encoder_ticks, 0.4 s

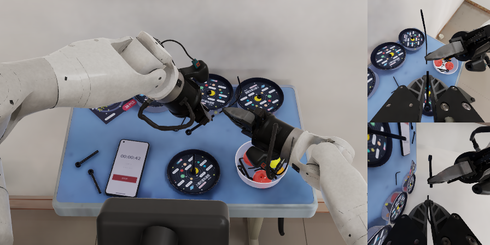R joints -64 -54 58 -72 -73 -38 -21, 557 -95 141, 56 83 -6, -15 17 97, 2. L joints -11 -70 30 -73 -103 36 -16, 527 -45 142, 17 -53 -83, -83 -53 17, 4. Camera -142 -31 976, 62 3 -79, 5 -100 0
1318,1431,2709,1228,1222,1612,1812,2,1926,1252,2385,1215,875,2459,1872,4

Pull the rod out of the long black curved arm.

1320,1431,2711,1228,1222,1610,1807,0,1926,1252,2385,1215,875,2459,1872,0
